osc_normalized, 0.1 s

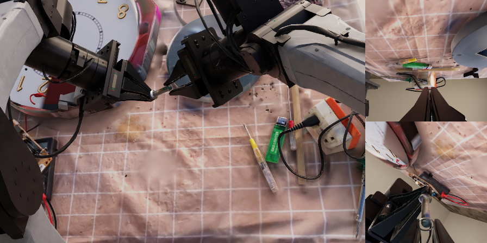R 338 117 155, 6 81 -59, -74 -36 -56, 13. L 343 174 122, -6 -64 -77, 100 -8 -1, 3. Camera 16 -12 692, 43 19 -88, 2 -98 -21

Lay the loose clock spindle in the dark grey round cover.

[0.001, 0.003, -0.001, 0.000, 0.000, 0.000, 1.00, 0.000, 0.000, 0.000, 0.005, -0.001, 0.001, 1.00]
